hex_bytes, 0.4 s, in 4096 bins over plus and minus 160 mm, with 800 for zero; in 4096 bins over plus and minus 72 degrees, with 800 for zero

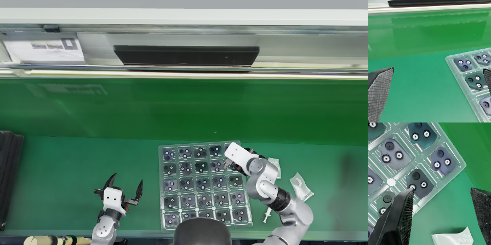R 167 942 254, -22 86 46, 56 -27 78, 48. L -186 908 178, 24 31 92, 97 -3 -24, 82. Camera 1057, -1 93 37, 100 1 0

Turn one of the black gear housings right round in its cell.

B6A694ACF9326F65A7887800800800800800800000
